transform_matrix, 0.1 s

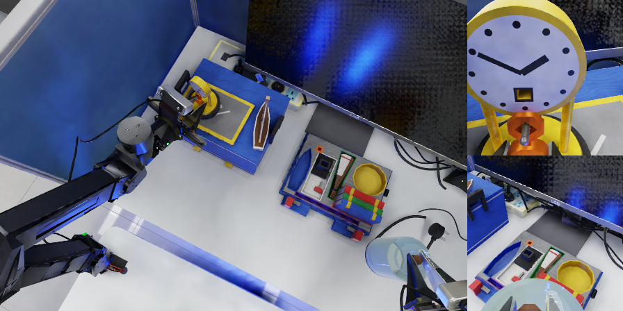R 277 -271 300, 77 51 -37, 55 -83 0, 15. L 427 220 174, 94 -26 -20, -26 -96 -1, 21. Camera 176 10 828, 25 12 -96, 42 -91 0
right matrix: 0.310 0.553 0.773 0.277 0.210 -0.833 0.512 -0.271 0.927 0.003 -0.374 0.300; gripper: 0.015
left matrix: 0.194 -0.264 0.945 0.427 -0.060 -0.964 -0.258 0.220 0.979 -0.007 -0.203 0.174; gripper: 0.021

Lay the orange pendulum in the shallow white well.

right matrix: 0.310 0.553 0.774 0.277 0.210 -0.833 0.512 -0.272 0.927 0.004 -0.374 0.300; gripper: 0.000
left matrix: 0.194 -0.264 0.945 0.423 -0.061 -0.964 -0.257 0.222 0.979 -0.008 -0.203 0.178; gripper: 0.011
